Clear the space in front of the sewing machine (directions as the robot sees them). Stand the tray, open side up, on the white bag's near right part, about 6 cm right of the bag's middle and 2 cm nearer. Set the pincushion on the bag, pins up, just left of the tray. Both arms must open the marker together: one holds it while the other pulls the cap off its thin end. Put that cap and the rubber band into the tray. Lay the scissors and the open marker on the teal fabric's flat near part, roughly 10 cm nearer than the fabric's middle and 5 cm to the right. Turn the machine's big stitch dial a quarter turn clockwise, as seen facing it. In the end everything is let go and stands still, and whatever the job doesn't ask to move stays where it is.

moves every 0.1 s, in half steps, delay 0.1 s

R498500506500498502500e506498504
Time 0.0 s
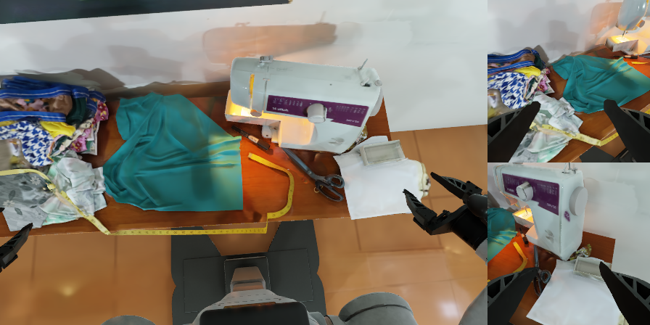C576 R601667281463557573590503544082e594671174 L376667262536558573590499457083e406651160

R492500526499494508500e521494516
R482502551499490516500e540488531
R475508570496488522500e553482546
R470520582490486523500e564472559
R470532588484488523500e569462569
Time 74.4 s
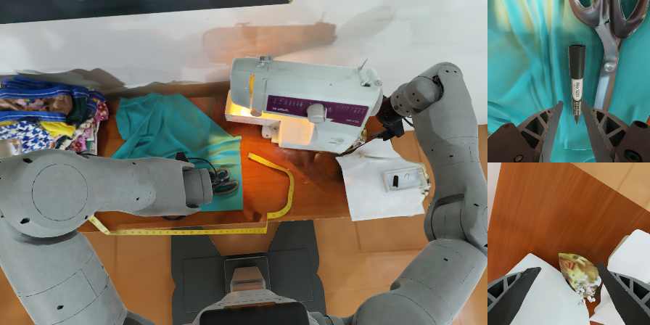C576 R596718334481598502552512415077e608645254 L455720296475592530511534406028e438589262

R504498494
R504496494500500502500
R502496496
R504496494500502502500
R506496494
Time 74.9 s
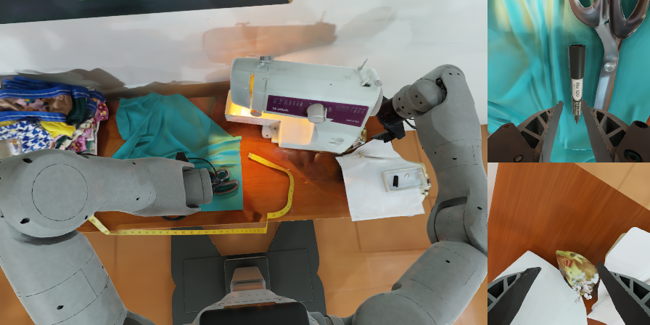C576 R596718333479598503552514416077e609644253 L455720296475592530511534406028e438589262

R506496494
R504498496
R504498498
R504498500
R504498500
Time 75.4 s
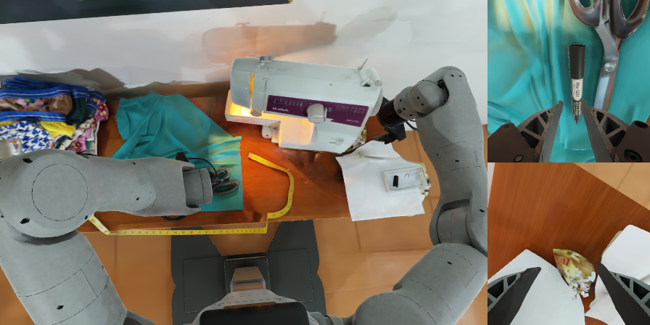C576 R596717332478598503552514416077e610644252 L455720296475592530511534406028e438589262

R504498500
R504498500
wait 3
R502510500492508495493
R502520502485514491493
R498516502488508493495
R498516500
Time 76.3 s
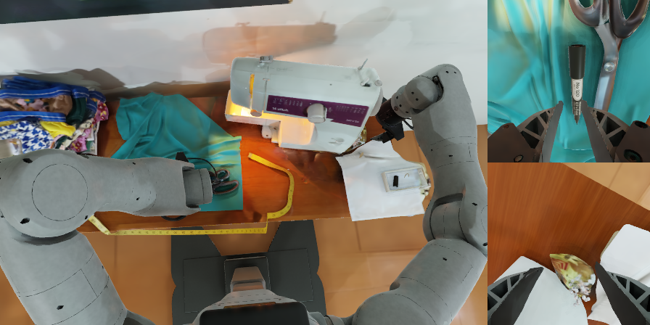C576 R597719332481598499547508412072e607645255 L455720296475592530511534406028e438589262

R502520498
R498524496
R500516496
R494510494
R491506491
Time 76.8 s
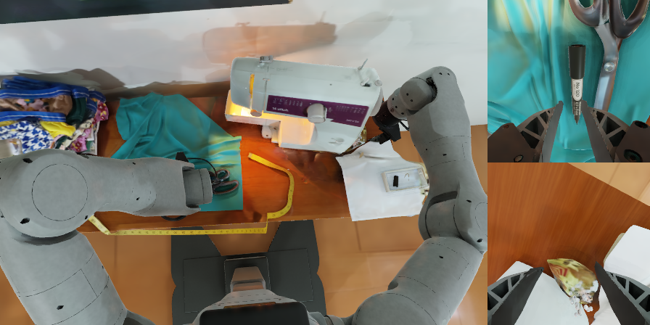C576 R596723332482598497546506411071e606646256 L455720296475592530511534406028e438589262

R489504489
R495504492
R494504494
R495502492
R493502491
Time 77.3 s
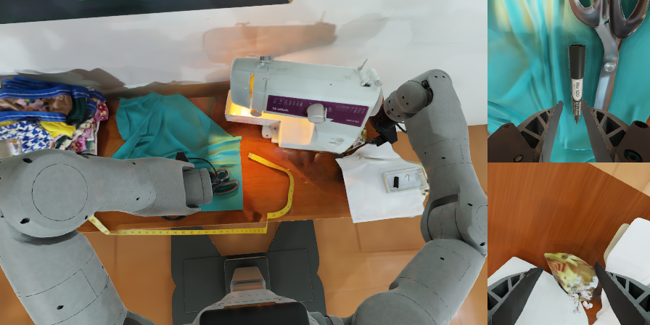C576 R594724330482598497546506411071e607647254 L455720296475592530511534406028e438589262

R494502494
R496502500
R500502504
R500502506
R502502506
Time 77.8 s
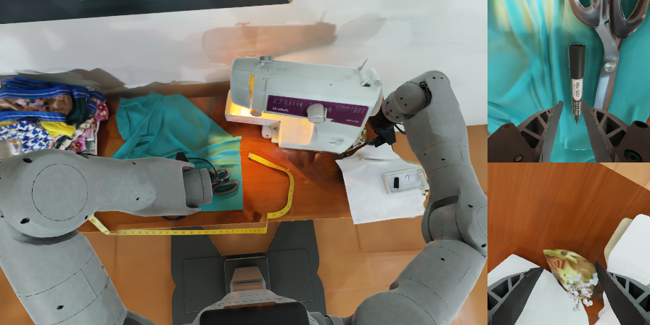C576 R593724330482598497546506411071e607647254 L455720296475592530511534406028e438589262

R502504506
R502504504
hold
R500502504
R500502504
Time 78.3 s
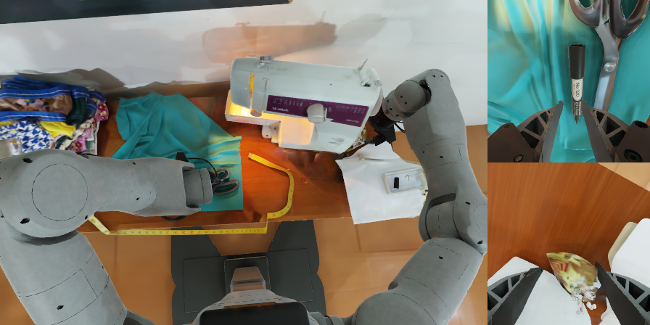C576 R594724331482598497546506411071e606647255 L455720296475592530511534406028e438589262

R502502504
R502502504
R502502506
R502502506
R502502504
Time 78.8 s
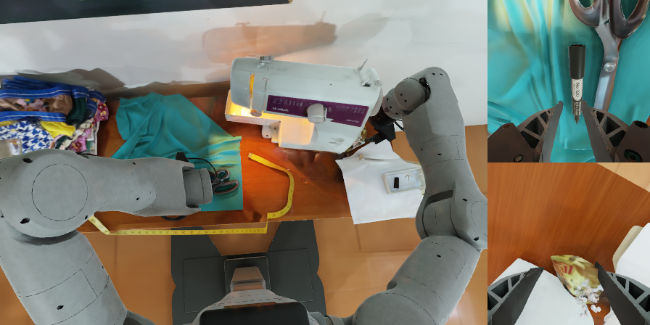C576 R594724333482598497546506411071e605647256 L455720296475592530511534406028e438589262

hold
hold
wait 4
R506494498
R514488495500500502500
R511478491500504506500
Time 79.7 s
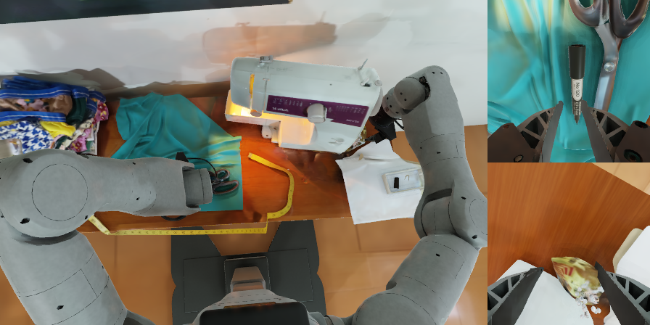C576 R595724332482598497547505412071e605647257 L455720296475592530511534406028e438589262

R503472488500506506500
R498482494
R494494496500502504500
R490498495
R492498495500504504500
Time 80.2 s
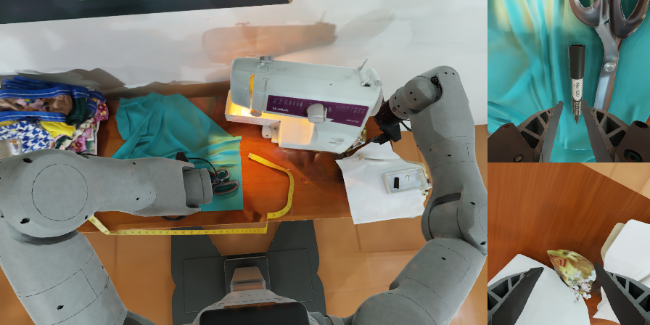C576 R595720330479598497544506411071e607646255 L455720296475592530511534406028e438589262

R492496495
R494498496
R494498498500504502500
R494498498
R496496498
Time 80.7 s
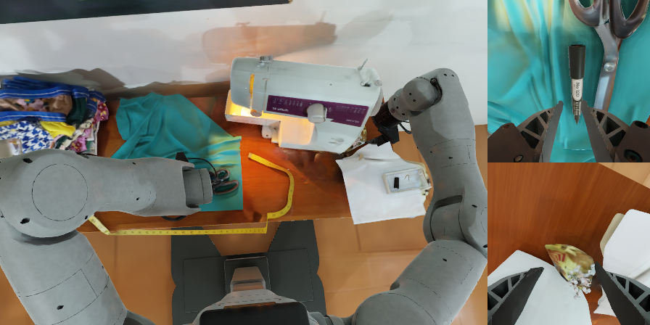C576 R593720329477597496542506409071e608646254 L455720296475592530511534406028e438589262

R496498498500502504500e498512496
R496500498e496514496
R492504499
R494502500
R492500499
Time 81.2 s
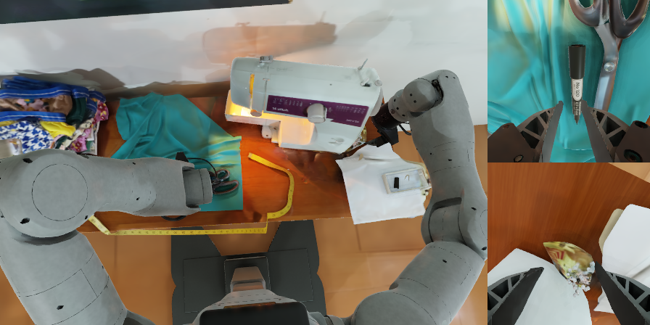C576 R593720329476597496541507409071e608647253 L455720296475592530511534406028e438589262

R494500500500500502500
R494502498
R494502498
R494502500500502504500
hold
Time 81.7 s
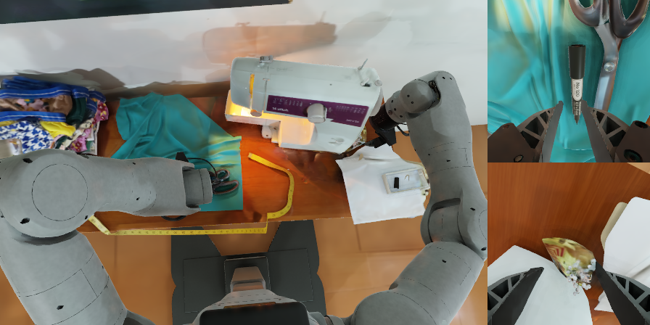C576 R591721328475597496541507409071e608648253 L455720296475592530511534406028e438589262

hold
R496498502
hold
R496508500
R496516500
R496514498498498500500
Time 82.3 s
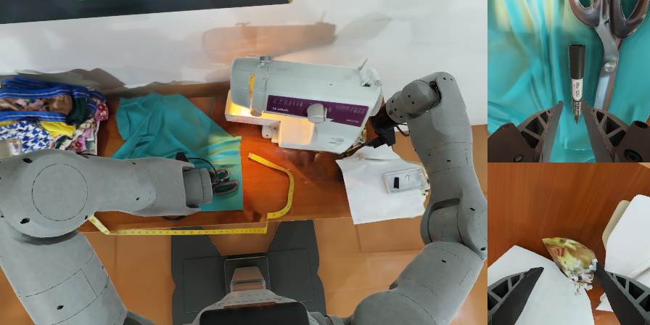C576 R591722328474596496540507409071e608648253 L455720296475592530511534406028e438589262

R500514500
R502516502
R502514502
R502512502498500498500
R502512504
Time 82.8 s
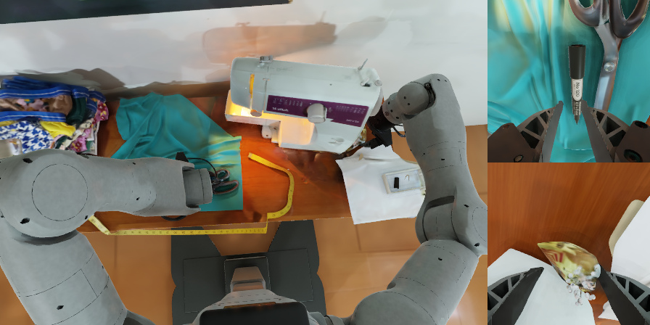C576 R590725329474596495541507409071e606649254 L455720296475592530511534406028e438589262

R502510504498498500500
R502508504
R504508502498500498500
R504508502
R502506502
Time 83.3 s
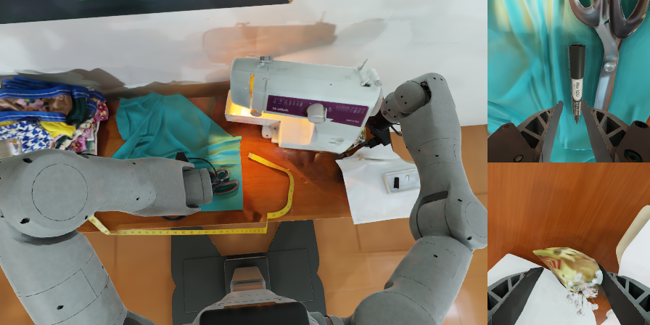C576 R590727329474596494542505409071e603650256 L455720296475592530511534406028e438589262

R502506504e487510507
R502506504e487510507
R500506502498502500500
hold
R502502502
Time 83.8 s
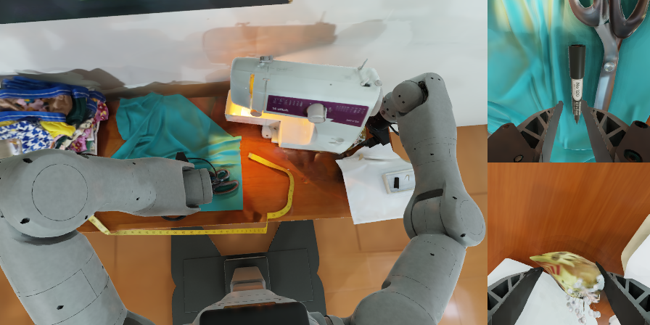C576 R590729330475597493542504409071e601652258 L455720296475592530511534406028e438589262

R502504502
R502506502
R502506502
R502506502498498500500
R502504502
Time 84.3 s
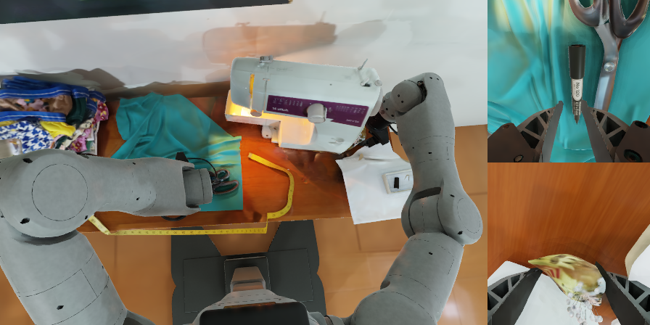C576 R591730331475596493542504409071e600652258 L455720296475592530511534406028e438589262

R502504502
R502504502
hold
hold
hold
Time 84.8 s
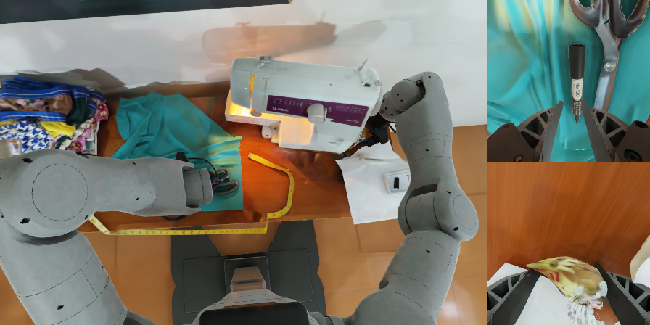C576 R591731331475596492542503409071e599652260 L455720296475592530511534406028e438589262

hold
R502500500500500498485
R502500500500500498485
R500500500500500500490
R500500500500500500494
R500500500500500500495
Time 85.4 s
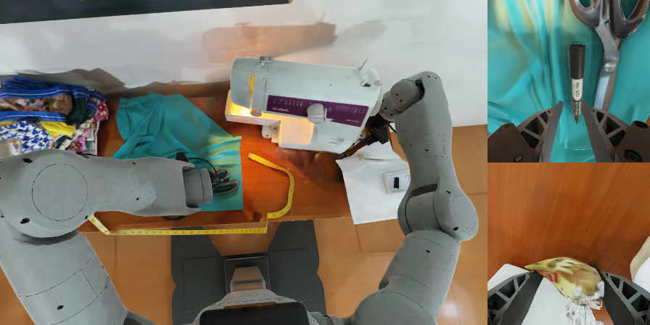C576 R591731331475597492542503409061e599652260 L455720296475592530511534406028e438589262

R500500500500500500495
R500500500500500500505
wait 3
R506490498502500500490
R512478499
R512476499504502500490
R510474501506502502490
R510474499506500502490
R510472499
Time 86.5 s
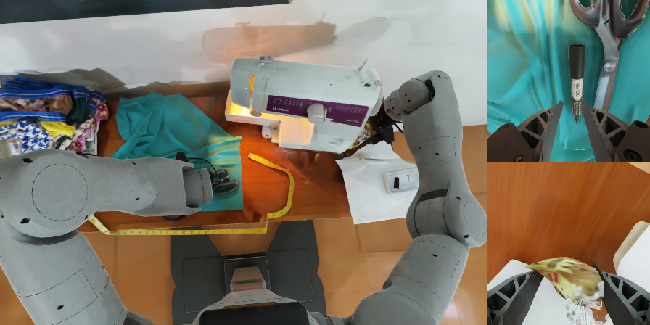C576 R593726331475597495542506409061e603650257 L455720296475592530511534406028e438589262

R508474499504500500490
R508472499506500500490
R508472497508500501490
R508472497508500501490
R508472495
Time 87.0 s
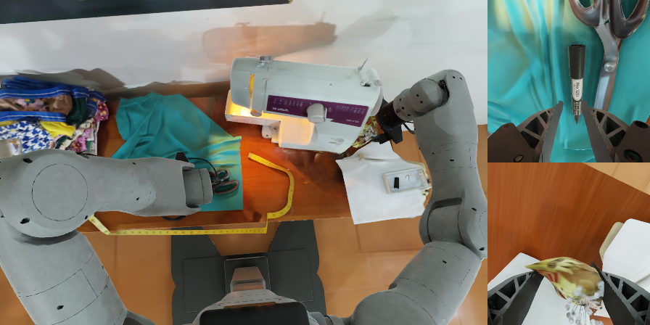C576 R596719330475597500542511410060e608648252 L455720296475592530511534406028e438589262

R506476496504500502490
R508474497506500500490
R510472497506500500490
R508470497506500500490
R508472497506500500490
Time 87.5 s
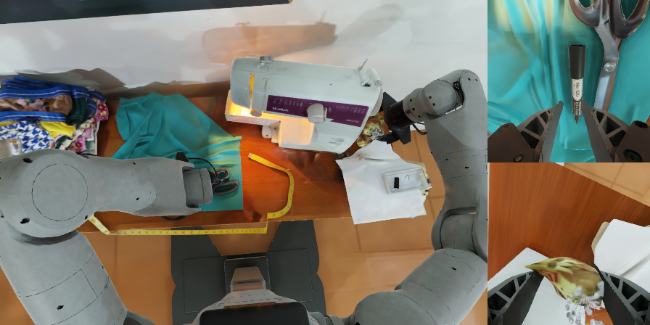C576 R598713329474597504542515411060e612646248 L455720296475592530511534406028e438589262

R506474496506500502490
R504486498
R502496500
hold
hold
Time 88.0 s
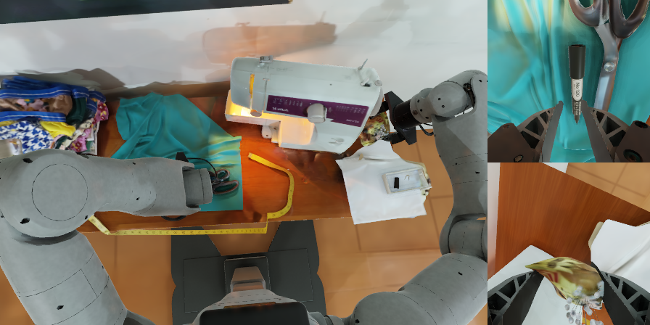C576 R599709328473596506542518411060e614644245 L455720296475592530511534406028e438589262

R497498490502496498490 L500500500500500500530
R496498478502492496490 L500500500500500500530
R496498470502490496490 L500500500500500500517
R496500470502490496490
R496500470502488496490
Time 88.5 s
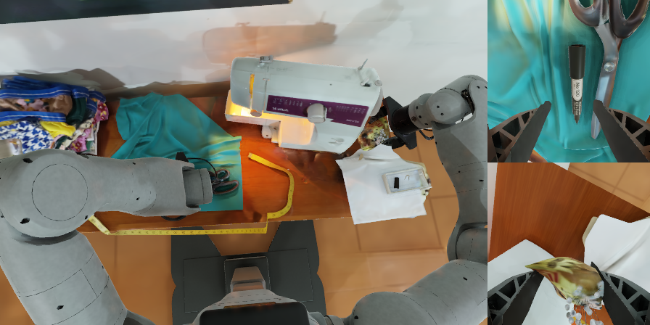C576 R598709325475597507546518413060e617643242 L455720296475592530511534406057e438589262

R494500472502488498490
R496500472502490496490
R496500470500490496490
R496500470500488496490
R496500470500488496490 Le510496501
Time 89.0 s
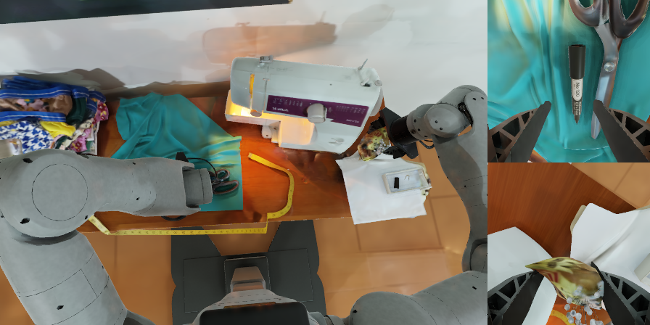C576 R597709317477597506556518419060e621639235 L455720296475592530511534406057e438589262

R496500468500488496490 Le512496501
R494502468500490496490
R495502480500494498490
R497504480500492498490
R498502474500490496490
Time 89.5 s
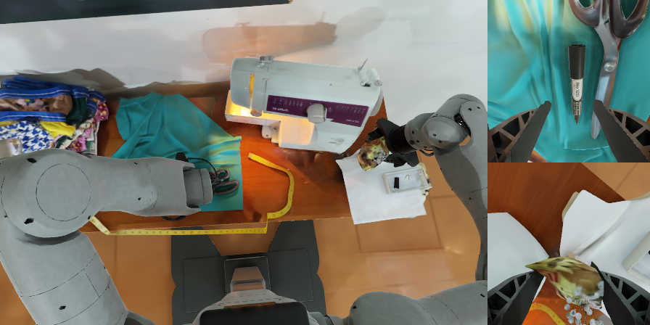C576 R595708311479598505563518424060e623635230 L455720296475592530511534406057e439588262

R496504468498490496490
R494504468498490496490
R496504468498488496490
R496502470498488496490
R497502480498494496490
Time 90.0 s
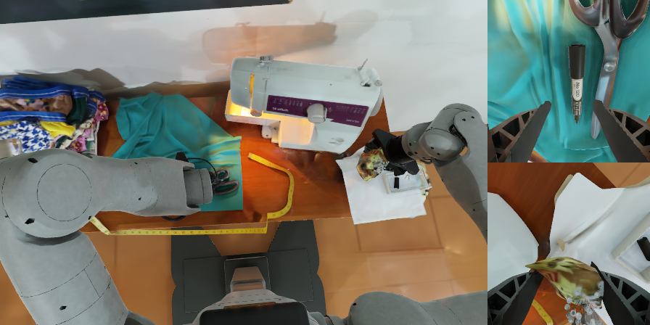C576 R594708303481598503570516431060e625631226 L455720296475592530511534406057e439588262

R497504480498494496490
R498506474498490496490
R496506470496490496490
R496506470496490496490
R498506472498490496490
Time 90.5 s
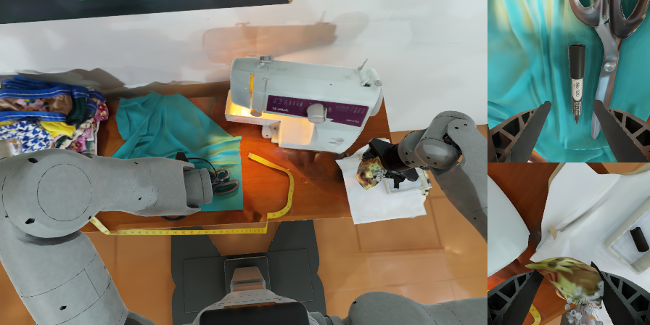C576 R593709298484599501576512436060e625628223 L455720296475592530511534406057e439588262

R498506476498492496490
R499504480498494498490
R501508486
R503512488498498498490
R503514486
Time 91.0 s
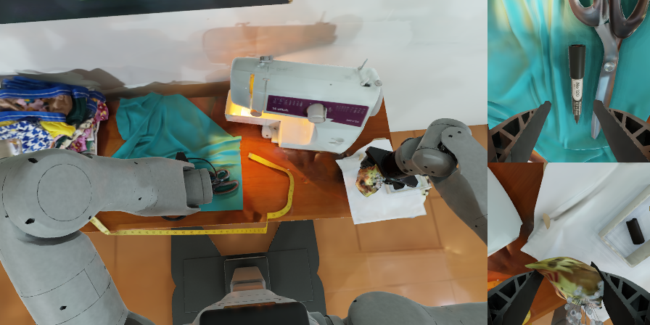C576 R592710293486599499579511440060e626626221 L455720296475592530511534406057e439588262

R503514488498498498490
R503512490
R501510492498498498490
R503510492
R503510492
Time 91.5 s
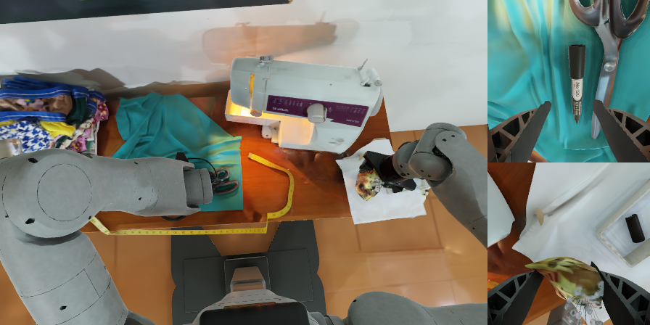C576 R593713291487599498580509441060e626626221 L455720296475592530511534406057e439588262

R501510492
R502508494
R502508496498500500490
R504506496
R504508496
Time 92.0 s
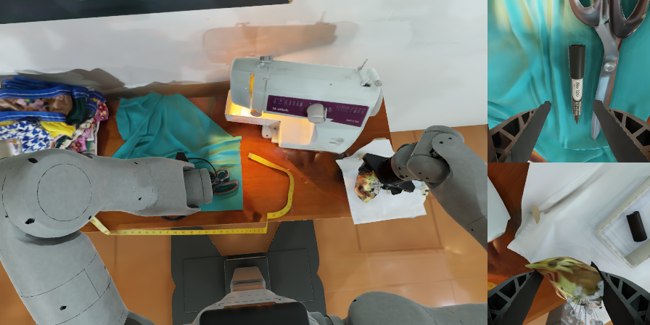C576 R593715290487599497580509441060e626626221 L455720296475592530511534406057e439588262

R502508496
R504508496
R502508496
R504508496
R504506496498500500490
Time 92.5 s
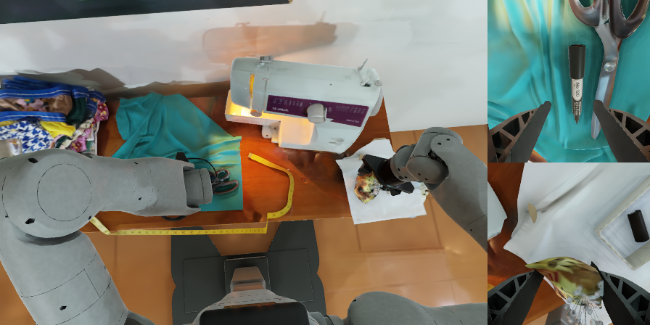C576 R593716290487599497580509441060e626626221 L455720296475592530511534406057e439588262

R504506496
R502508496
R500508496
R500506496
R502504498
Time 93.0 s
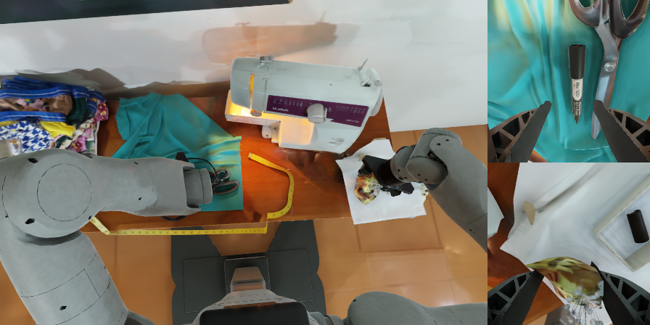C576 R593717289487599497580508441060e626626221 L455720296475592530511534406057e439588262

R502504498
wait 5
R500500500498500498514
R500500500498500498514
R498498504500500500509
R500498502
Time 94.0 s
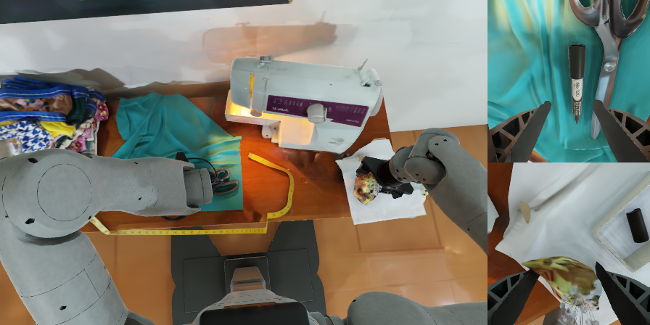C576 R594718289488599495581507441072e626627221 L455720296475592530511534406057e439588262

hold
hold
R500486500502500500500
R500474500504500500500
R500470500506500500500
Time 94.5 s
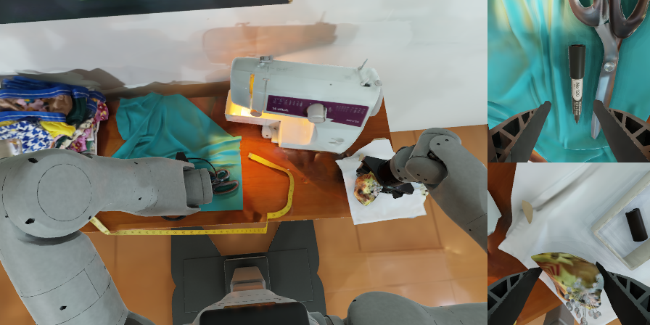C576 R593716289488599496580508441072e626626221 L455720296475592530511534406057e439588262

R500470500
R500470498504500500500
R500476500
R500478498504498500500
R500474498506498500500
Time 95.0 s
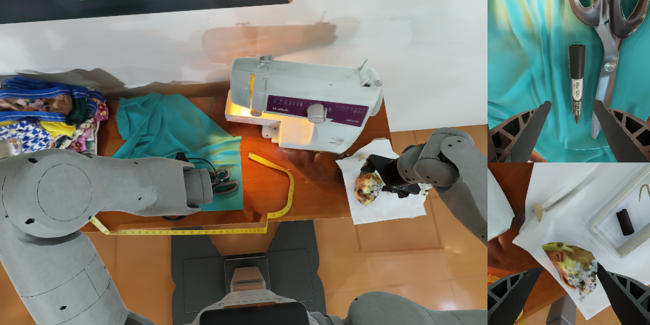C576 R593709289487599500580510441072e626620217 L455720296475592530511534406057e439588262

R500470498
R500470498504500500500
R502470498
R500478498504500500500
R500490500
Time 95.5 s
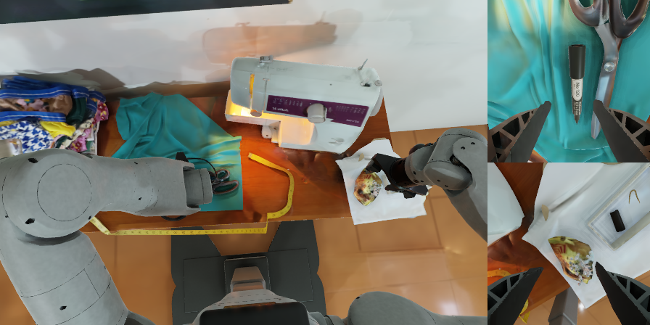C576 R593702288486599504580513442072e626616214 L455720296475592530511534406057e439588262

hold
hold
hold
L502500502502502500500e500502502
L511500511504506498500e498504502
L527502520506512494500e494508504
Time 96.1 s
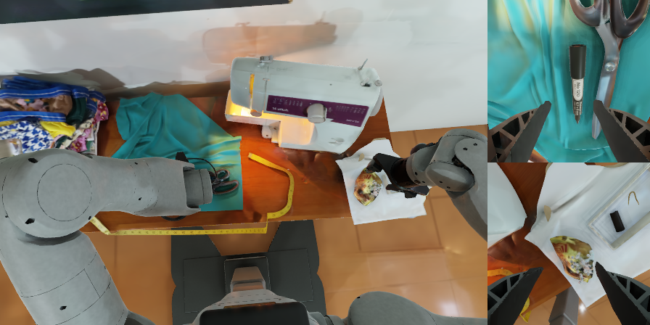C576 R593701288486599505580514442072e626615213 L455720296475592531510534407057e439588263

L540502527511518493500e488514505
L552498534513524489500e484518505
L566496537515528487500e480520505
L575492539519530485500e480524505
L587486542521534481500e478526504
